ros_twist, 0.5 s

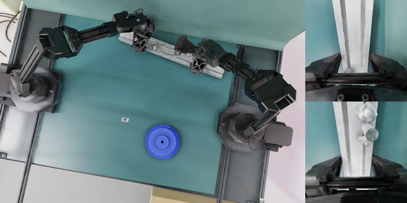R 259 -228 20, 0 0 -100, 98 -19 0, 60. L 309 29 27, -1 0 -100, 98 -20 -1, 60. Camera -68 -87 1115, 10 2 -99, 18 -98 0

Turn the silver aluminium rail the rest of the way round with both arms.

right_twist: {linear: {x: -0.001, y: -0.001, z: -0.014}, angular: {x: 0.00, y: 0.00, z: 0.00}}
right_gripper: {position: 0.074}
left_twist: {linear: {x: 0.001, y: 0.000, z: -0.012}, angular: {x: 0.00, y: 0.01, z: 0.01}}
left_gripper: {position: 0.074}
